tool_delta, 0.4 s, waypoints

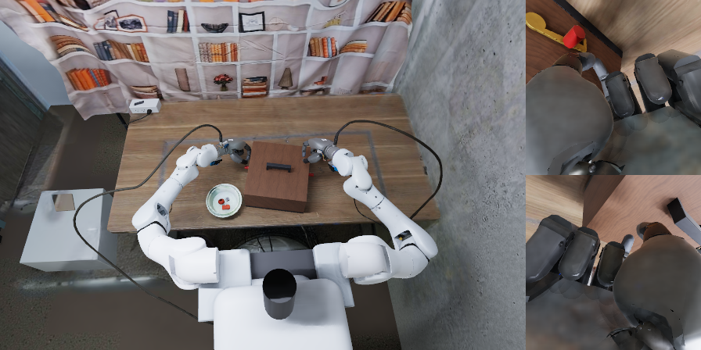R 154 1138 692, -37 93 -3, -12 -8 -99, 10, tips -43 -154 230, -43 -172 229, -14 -138 140, 5 -143 133, 20 -150 124. L -83 1255 750, 35 91 -21, 14 18 97, 0, tips -57 163 213, -58 169 213, -32 150 130, -9 154 129, 2 168 111. Camera 1332, -1 88 47, 100 1 0

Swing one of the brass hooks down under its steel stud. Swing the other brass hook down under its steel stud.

R553478510496499504490t503494497i502507496 L500500500500500500500m500500500l500500500
